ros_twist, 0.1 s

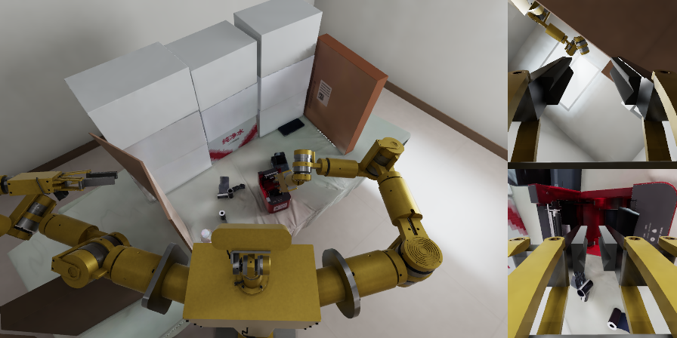R 470 -99 158, 46 17 -87, -82 -31 -49, 13. L 213 413 609, 26 -93 -26, 69 37 -62, 45. Camera -193 -15 1255, 56 2 -83, 2 -100 -1

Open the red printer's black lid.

right_twist: {linear: {x: 0.000, y: 0.000, z: 0.000}, angular: {x: 0.00, y: 0.00, z: 0.00}}
right_gripper: {position: 0.014}
left_twist: {linear: {x: 0.025, y: -0.021, z: 0.014}, angular: {x: 0.00, y: 0.00, z: 0.00}}
left_gripper: {position: 0.045}
